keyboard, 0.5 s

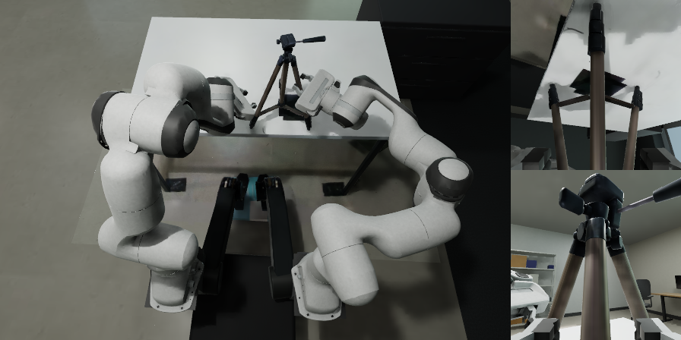R 175 866 827, -83 -21 51, 53 0 85, 50. L -19 911 780, 74 53 42, -49 -1 87, 58. Camera 1116, 1 89 46, 100 -1 0

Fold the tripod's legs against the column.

R> d39 r24 s25 i2 q3 l13 z5 L> z2
